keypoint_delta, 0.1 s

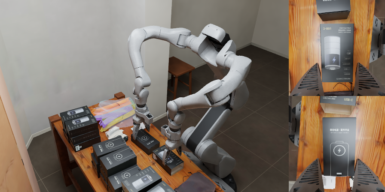R -20 1288 1432, 0 100 0, -75 0 -66, 111. L 166 1283 1207, 0 100 0, 80 0 60, 114. Base. Head 0 49. Camera 1353, 0 56 83, 100 0 0

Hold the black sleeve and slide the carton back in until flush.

R499502500504501502497501496 L499502499503501503496500498 B500500500 E500500
